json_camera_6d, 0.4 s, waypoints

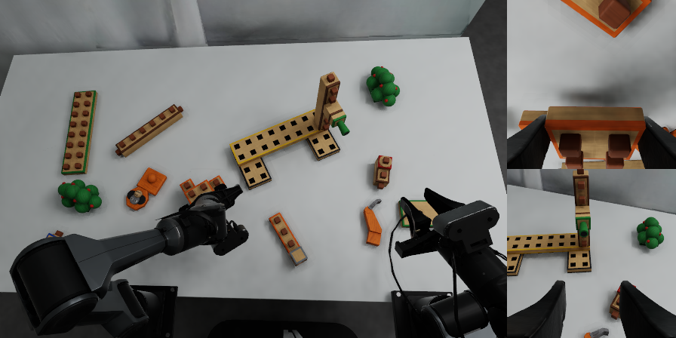R 280 55 614, -28 -61 74, 94 -32 10, 39. L -112 80 842, -20 -5 98, -85 50 -15, 63. Camera 869, -8 -37 -93
{"right": {"position": [0.280, 0.055, 0.614], "rotation": [-0.177, -0.721, -0.670, 0.942, -0.321, 0.096], "gripper": 0.039}, "left": {"position": [-0.112, 0.080, 0.842], "rotation": [0.480, 0.865, 0.148, -0.853, 0.500, -0.151], "gripper": 0.063}}

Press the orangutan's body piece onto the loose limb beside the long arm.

{"right": {"position": [0.280, 0.055, 0.614], "rotation": [-0.177, -0.721, -0.670, 0.942, -0.321, 0.096], "gripper": 0.039}, "left": {"position": [-0.050, 0.129, 0.812], "rotation": [0.030, 0.989, 0.143, -0.997, 0.020, 0.068], "gripper": 0.022}}
